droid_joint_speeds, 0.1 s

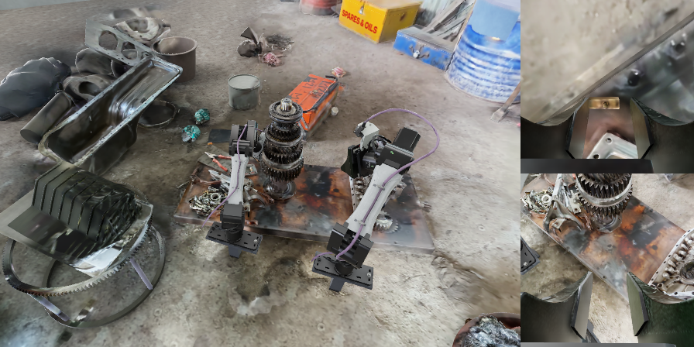R joints -18 55 84 -82 -55 -47, 182 -137 446, 58 68 -46, 76 -65 0, 41. L joints 12 152 113 -23 21 33, 558 290 11, 49 -26 -84, -43 -90 2, 50. Camera -552 -68 1095, 67 21 -72, 31 -95 1

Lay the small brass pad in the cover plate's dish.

[0.00, 0.00, 0.00, 0.00, 0.00, 0.00, 0.52, 0.00, 0.01, 0.03, -0.02, 0.01, 0.00, 0.42]
